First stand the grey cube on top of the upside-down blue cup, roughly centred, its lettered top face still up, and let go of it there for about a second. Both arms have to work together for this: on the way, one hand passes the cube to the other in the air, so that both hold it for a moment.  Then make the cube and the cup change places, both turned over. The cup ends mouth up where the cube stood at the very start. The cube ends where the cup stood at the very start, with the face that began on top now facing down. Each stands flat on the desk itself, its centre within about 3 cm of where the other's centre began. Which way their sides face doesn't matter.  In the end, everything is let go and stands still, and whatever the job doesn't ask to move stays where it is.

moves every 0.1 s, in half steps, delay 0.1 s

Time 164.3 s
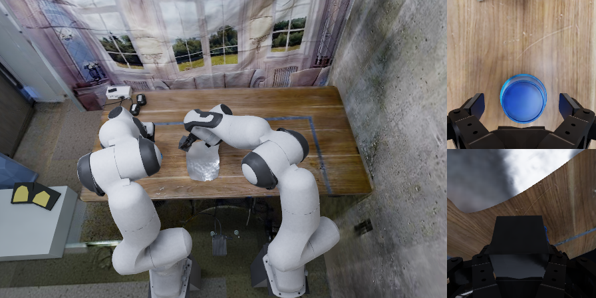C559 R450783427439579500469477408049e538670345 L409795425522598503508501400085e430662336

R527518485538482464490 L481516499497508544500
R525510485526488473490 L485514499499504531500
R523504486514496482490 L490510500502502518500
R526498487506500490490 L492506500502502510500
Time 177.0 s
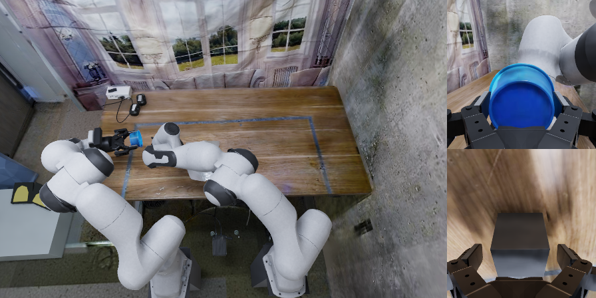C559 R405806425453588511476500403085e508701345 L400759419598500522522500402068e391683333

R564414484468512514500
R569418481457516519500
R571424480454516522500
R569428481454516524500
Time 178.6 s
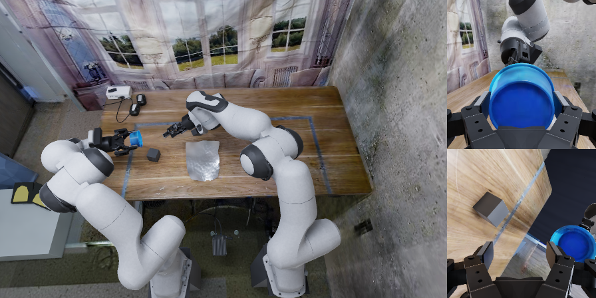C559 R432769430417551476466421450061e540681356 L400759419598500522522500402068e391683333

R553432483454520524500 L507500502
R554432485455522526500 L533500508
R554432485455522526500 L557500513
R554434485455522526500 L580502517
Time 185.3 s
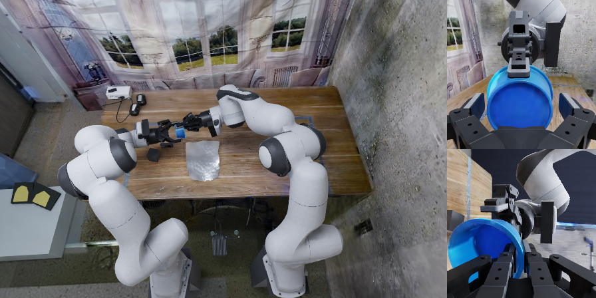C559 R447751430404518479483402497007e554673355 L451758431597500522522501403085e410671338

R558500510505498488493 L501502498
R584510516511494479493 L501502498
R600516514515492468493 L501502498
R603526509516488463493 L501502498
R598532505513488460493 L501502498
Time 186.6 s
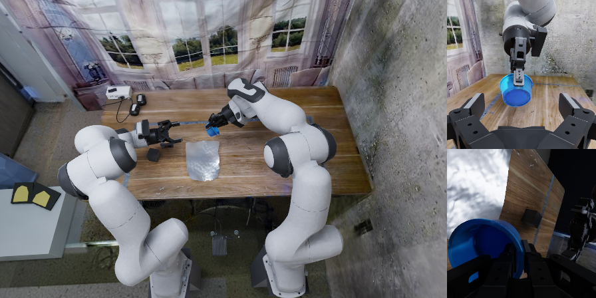C559 R482766439425562478444422471007e557669351 L451759431597500522522500403085e410671338

R589554509516494455493
R589554509516494455493
R591554508516494455493
R592554506516494455493
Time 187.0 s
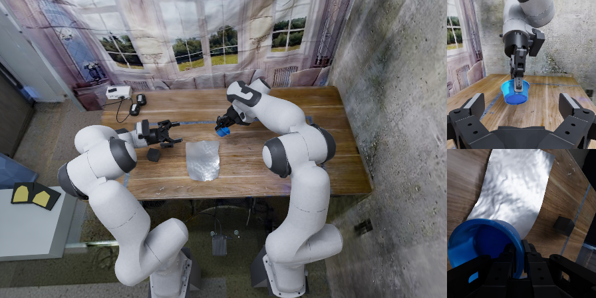C559 R494774443439577482432438462007e556669351 L451759431597500522522500403085e410671338

R592552506516494455493
R592552506516494457493
R592550506516494457493
R592550506516494457493
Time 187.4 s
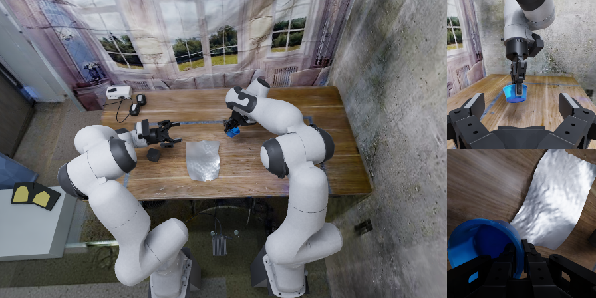C559 R506781445456589487424455454007e555669351 L451759431597500522522500403085e410671338

R595552507518494456493
R593552508518494456493
R593554508518494456493
R591556508516494457493
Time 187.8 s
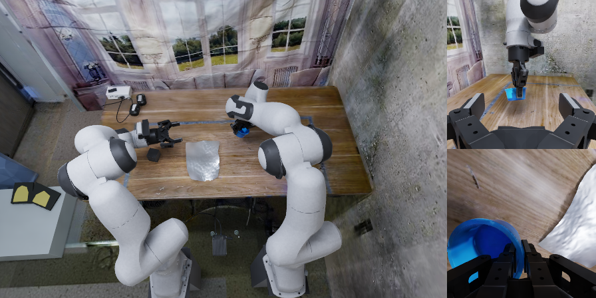C559 R518789448474596494419475447007e553669351 L451759430597500522522500403085e410671338

R587564509518494456493
R581566509517496459493
R559554506513498468493
R548552503513498470493
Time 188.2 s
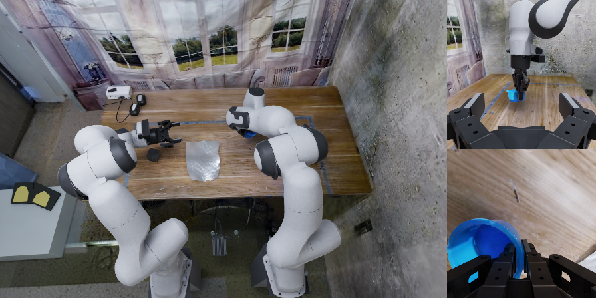C559 R529797450493600501419495442007e550670351 L451759430597500522522500403085e410671338

R540548504513498470493
R538544503513498470493
R531538501512498472493
R527530500510498475493
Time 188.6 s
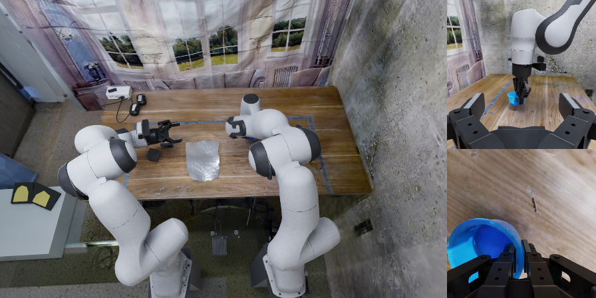C559 R533803451505600507420508440007e546673352 L451759430597500522522500403085e410671338

R525526500508500482493
R523522501505500486493
R523522501504502491493
R525522502504502493493
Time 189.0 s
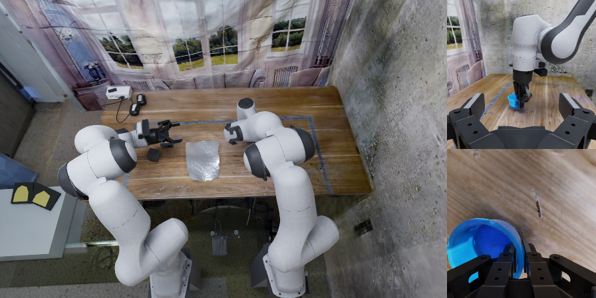C559 R534807450511599509422514439007e543675353 L451759430597500522522500403085e410671338

R525522502504502493493
R523524501504502493493
R521518501502502493493
R520512499502502493493
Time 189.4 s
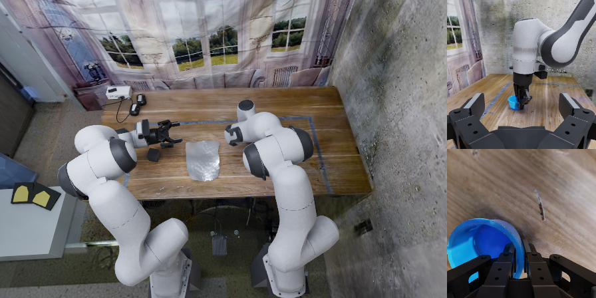C559 R535809451511599510422515439007e543676354 L451759430597500522522500403085e410671338

R518508500502502493493
R518508500502502493493
R518508500502502493493
R518508500502502493493
R518508500502502493493
R516508498501502496493
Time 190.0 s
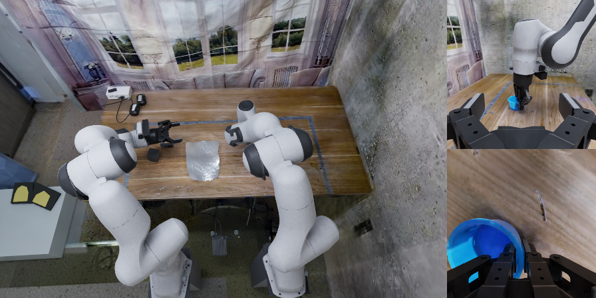C559 R536810451512599510422516439007e542676354 L451759430597500522522500403085e410671338

R512508497
R507506496
R505506497
R505506495
R505506495
R505506495
R505506495
R505506495
R505506495
R505506495
R503506495
R503506495
R503506495
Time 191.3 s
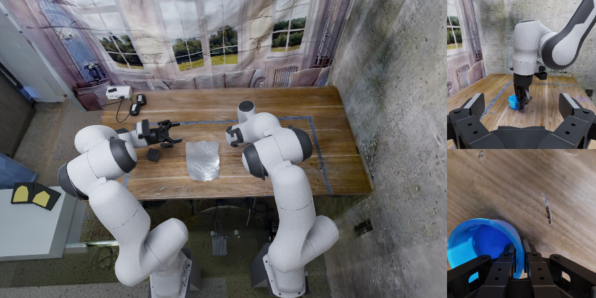C559 R537810451514598511422517440007e542677354 L451759430597500522522500403085e410671338

R503506495500502498538
R503506495500502498538
R501506496500500498536
R497498503500500500528
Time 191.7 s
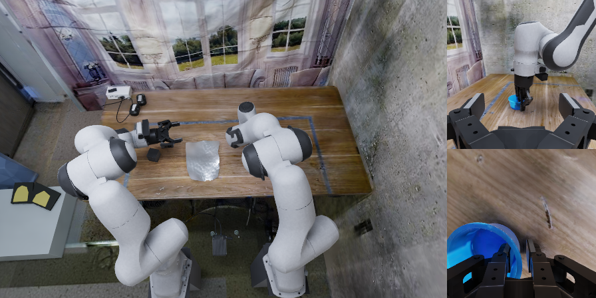C559 R538811450514598511422518441021e542677354 L451759430597500522522500403085e410671338

R492498502500498502520
R488496501500498502512
R481454497
R474414494
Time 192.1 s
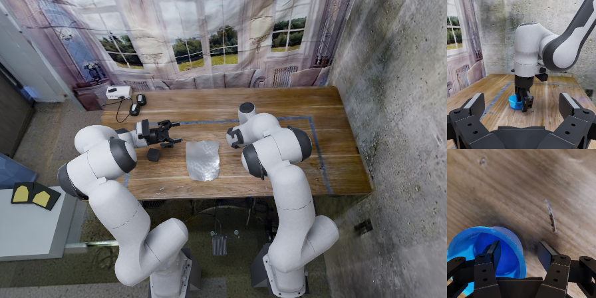C559 R539812450515598511422519441045e542677354 L451759430597500522522500403085e410671338

R468374489
R469344481
R471328474497500503540
R476326469497500503540
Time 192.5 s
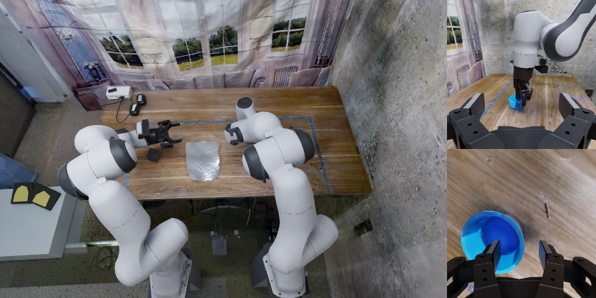C559 R536800451515598512422520440047e542672349 L451759430597500522522500403085e410671338

R483370471497500503537
R490416476497500503529
R497456478496500501521
R500478484496500501513
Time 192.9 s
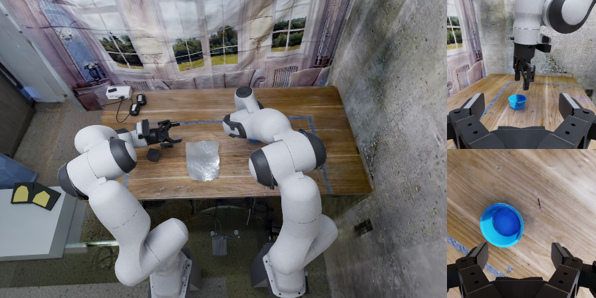C559 R533783449514598512422519440077e546664341 L451759430597500522522500403085e410671338

R499482486
R496478491
R495476495
R493474496
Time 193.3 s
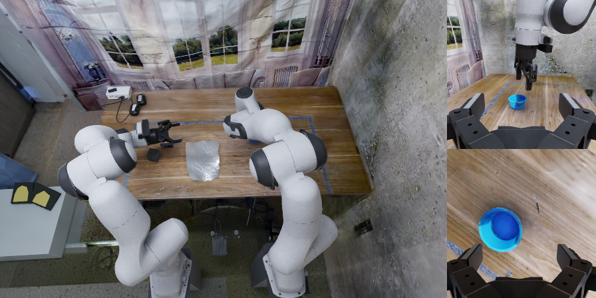C559 R534784448515598511422518440085e546663341 L451759430597500522522500403085e410671338

R493474496
R493474496
R493474496
R493474496
R495474495
R495478497
R497486497
R500492498
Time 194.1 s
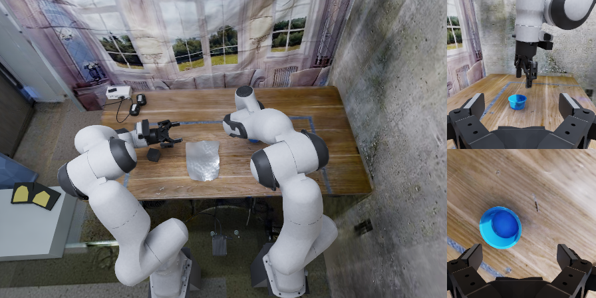C559 R533782448514598511422518440085e547663340 L451759430597500522522500403085e410671338

hold
hold
hold
hold
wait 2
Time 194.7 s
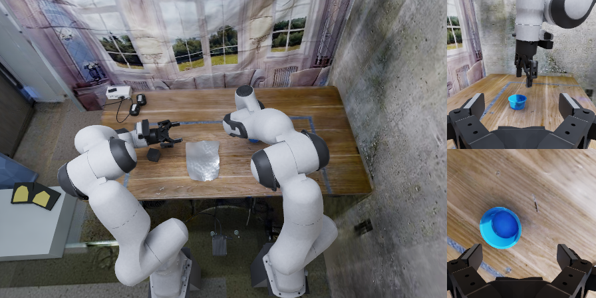C559 R533781447514598511422518440085e547662339 L451759430597500522522500403085e410671338

hold
hold
hold
hold
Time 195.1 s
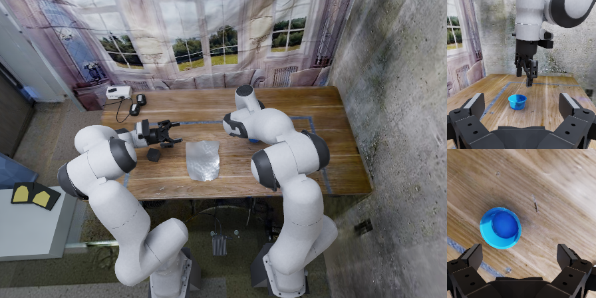C559 R533781447514598511422518440085e547662339 L451759430597500522522500403085e410671338

hold
hold
hold
hold
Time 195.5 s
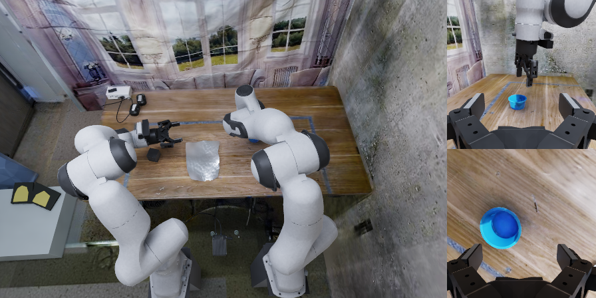C559 R533781447514598511422518440085e547662339 L451759430597500522522500403085e410671338

done
